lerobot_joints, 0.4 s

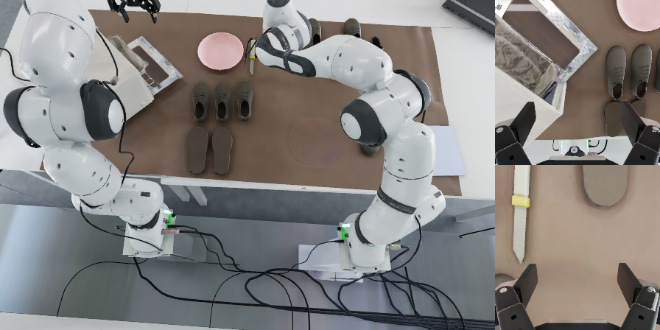R joints 30 32 2 -86 -10 126 31, 633 -31 87, 16 -2 -99, 13 -99 4, 82. L joints -4 2 1 -90 -2 89 1, 555 409 332, -8 -3 -100, 0 -100 3, 88. Camera -180 20 1085, 33 2 -94, 6 -100 0
{"right_j1.pos": 29.8, "right_j2.pos": 31.5, "right_j3.pos": 2.1, "right_j4.pos": -85.8, "right_j5.pos": -9.6, "right_j6.pos": 125.7, "right_j7.pos": 30.7, "right_grip.pos": 93, "left_j1.pos": -3.9, "left_j2.pos": 2.3, "left_j3.pos": 0.5, "left_j4.pos": -89.7, "left_j5.pos": -2.3, "left_j6.pos": 88.7, "left_j7.pos": 0.7, "left_grip.pos": 100}

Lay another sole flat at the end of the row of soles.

{"right_j1.pos": 25.0, "right_j2.pos": 43.1, "right_j3.pos": 3.6, "right_j4.pos": -68.4, "right_j5.pos": -6.2, "right_j6.pos": 120.0, "right_j7.pos": 21.6, "right_grip.pos": 93, "left_j1.pos": -3.9, "left_j2.pos": 2.3, "left_j3.pos": 0.5, "left_j4.pos": -89.7, "left_j5.pos": -2.3, "left_j6.pos": 88.7, "left_j7.pos": 0.7, "left_grip.pos": 100}
